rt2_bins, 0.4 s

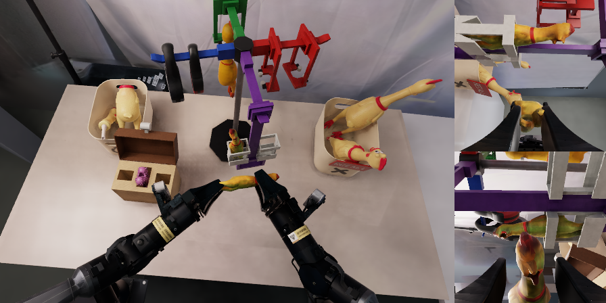R 274 -61 323, 83 55 -1, 0 -3 -100, 40. L 245 39 323, 71 -71 0, 0 1 100, 18. Camera 53 10 902, 44 2 -90, 9 -100 2

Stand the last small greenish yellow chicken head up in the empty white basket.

0 128 128 128 126 129 128 255 128 128 128 128 128 128 254
